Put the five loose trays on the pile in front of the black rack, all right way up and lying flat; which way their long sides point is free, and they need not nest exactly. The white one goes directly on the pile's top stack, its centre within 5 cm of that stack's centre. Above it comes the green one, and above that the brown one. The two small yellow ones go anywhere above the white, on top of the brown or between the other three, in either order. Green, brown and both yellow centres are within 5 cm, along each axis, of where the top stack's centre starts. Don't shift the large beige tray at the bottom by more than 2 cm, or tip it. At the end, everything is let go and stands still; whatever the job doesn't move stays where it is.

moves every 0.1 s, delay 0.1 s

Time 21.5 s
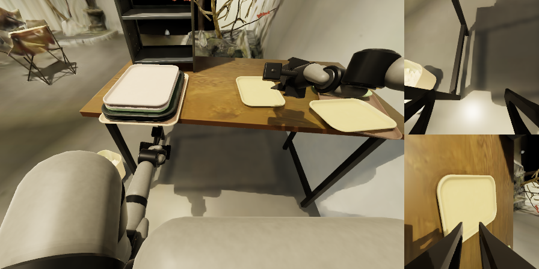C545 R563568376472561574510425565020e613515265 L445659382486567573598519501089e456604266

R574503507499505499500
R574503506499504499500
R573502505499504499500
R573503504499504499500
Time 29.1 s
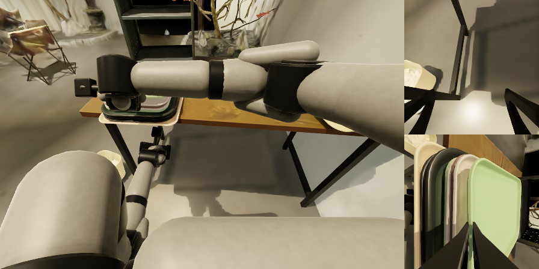C545 R443571361464562570499424566004e536531307 L445659382486567573598519501089e456604266

hold
R498498501
R498498501
R498497501
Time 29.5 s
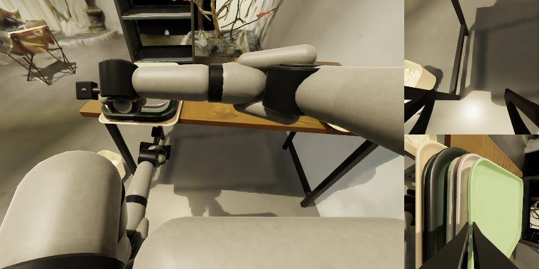C545 R443572361464561570499424565004e536532307 L445659382486567573598519501089e456604266

R499497500
R499497501
hold
hold
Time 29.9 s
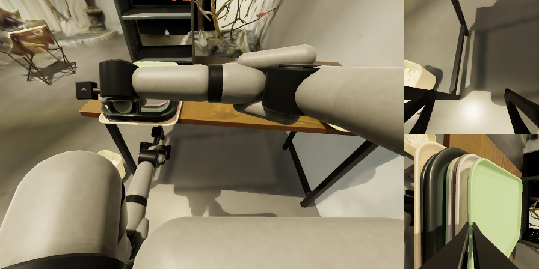C545 R442572361464561571499424565004e536532307 L445659382486567573598519501089e456604266

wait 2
R500499500500500500514
R500500499500500500514
R503495493500500500512
R507490487
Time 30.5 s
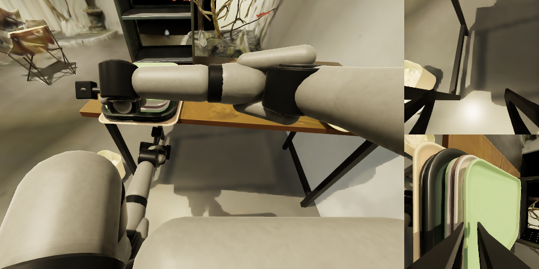C545 R442571361464560571499423564016e536532307 L445659382486567573598519501089e456604266

R517484479
R527479478
R546487492499503498500
R557497505499503498500
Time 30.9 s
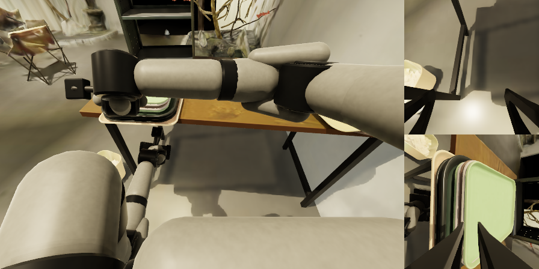C545 R447564351461559571498423564017e543531308 L445659382486567573598519501089e456604266

R571503516499505497500
R577503518500506496500
R577502516500505496500
R575503515499503496500
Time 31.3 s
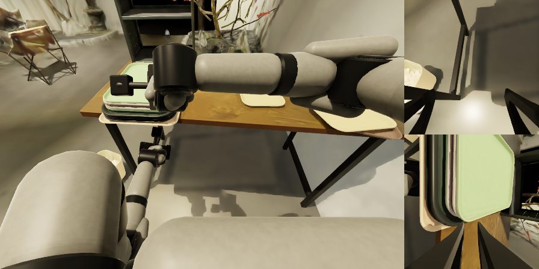C545 R472563355466559573499422562017e565528307 L445659382486567573598519501089e456604266

R577506513498504496505
R579505512499504496505
R578504509499504496500
R579504507499505496500
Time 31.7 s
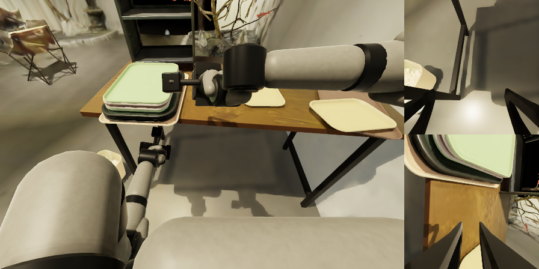C545 R500564360470560574497422562021e588520296 L445659382486567573598519501089e456604266

R577502503500504496500
R577504498499504496500e535473442
R578504493499505496500e528475438
R577501492500505497500
